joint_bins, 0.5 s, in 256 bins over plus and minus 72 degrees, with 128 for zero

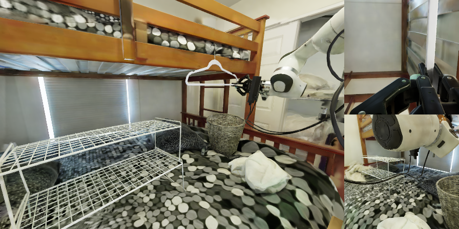R joints -3 -4 -32 -121 121 127 -43, 639 -292 550, 99 13 10, -10 -1 100, 11. Camera 70 526 539, 84 -50 -20, -51 -86 -1

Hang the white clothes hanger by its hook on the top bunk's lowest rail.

128 142 130 140 138 125 127 1
